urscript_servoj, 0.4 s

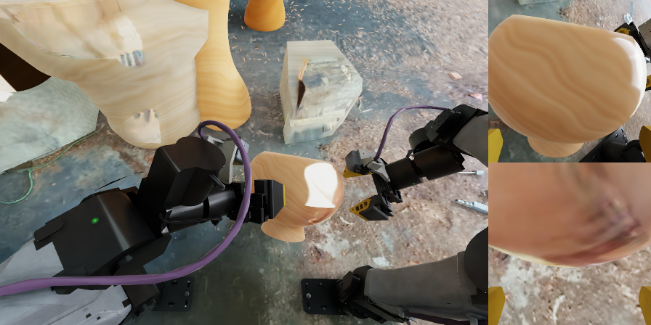R joints -27 97 67 -83 -31 -111, 225 -250 113, -7 61 -79, 97 -15 -20, 93. L joints -46 56 47 -30 10 -42, 191 -13 207, 40 -67 -62, -30 -74 60, 93. Camera 58 4 571, 47 1 -88, 2 -100 -1
servoj([-0.4704, 1.6923, 1.1689, -1.4561, -0.5426, -1.9381]) # right
rq_move(0) # right
servoj([-0.8107, 0.9814, 0.8127, -0.5161, 0.1660, -0.7394]) # left
rq_move(0) # left

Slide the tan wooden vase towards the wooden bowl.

servoj([-0.3975, 1.6672, 1.1224, -1.4111, -0.5760, -1.8704]) # right
servoj([-0.8352, 1.0446, 0.7892, -0.4281, 0.1493, -0.7529]) # left
